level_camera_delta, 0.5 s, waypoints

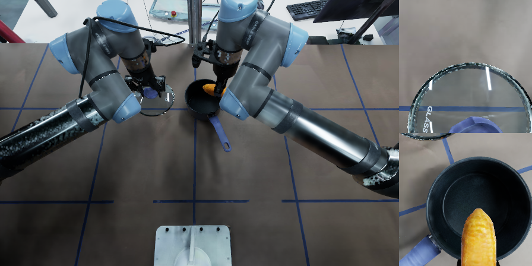R 82 538 369, 0 100 0, 32 0 95, 34. L -185 571 375, 0 100 0, 100 0 -1, 62. Camera 695, 1 94 35, 100 -1 0

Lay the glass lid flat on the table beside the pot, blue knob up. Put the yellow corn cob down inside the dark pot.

R451517522500500500466 L494556500500500500461
